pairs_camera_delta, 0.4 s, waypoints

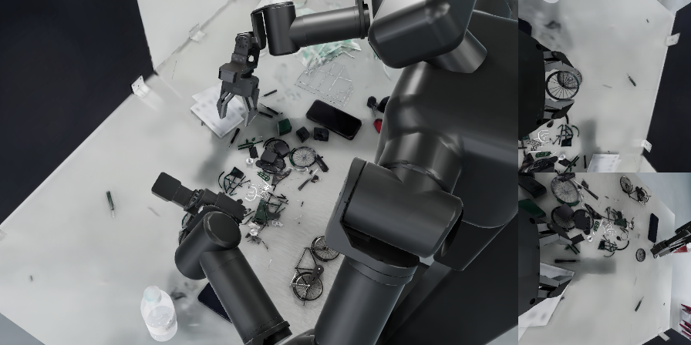R -65 -146 1282, -18 89 43, -94 -29 20, 64. L -157 113 1104, -37 21 91, 42 -83 36, 61. Camera 1071, 0 -55 -84

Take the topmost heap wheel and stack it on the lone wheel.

R: position x=-1 y=-2 z=+6 rotation rx=+2.2 ry=-0.2 rz=-0.5 grip=-1 | L: position x=-8 y=+8 z=+7 rotation rx=-4.6 ry=-2.0 rz=+2.9 grip=-7
